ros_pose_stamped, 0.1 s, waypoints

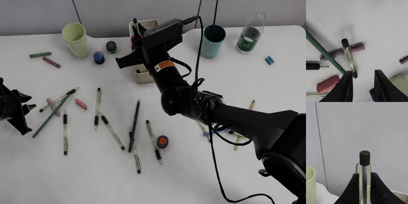R 458 19 255, 91 38 -14, 39 -92 5, 9. L 342 338 87, 45 -24 -86, 82 50 29, 20. Camera 18 0 838, 39 -2 -92, -4 -100 0
right_pose: {position: {x: 0.4582, y: 0.0190, z: 0.2546}, orientation: {x: -0.736, y: -0.167, z: -0.646, w: 0.113}}
right_gripper: {position: 0.0088}
left_pose: {position: {x: 0.3423, y: 0.3377, z: 0.0875}, orientation: {x: 0.501, y: 0.824, z: 0.017, w: 0.264}}
left_gripper: {position: 0.0205}

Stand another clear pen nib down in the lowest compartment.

right_pose: {position: {x: 0.4573, y: 0.0214, z: 0.2653}, orientation: {x: -0.722, y: -0.157, z: -0.665, w: 0.111}}
right_gripper: {position: 0.0000}
left_pose: {position: {x: 0.3378, y: 0.3355, z: 0.0793}, orientation: {x: 0.447, y: 0.851, z: -0.044, w: 0.272}}
left_gripper: {position: 0.0207}
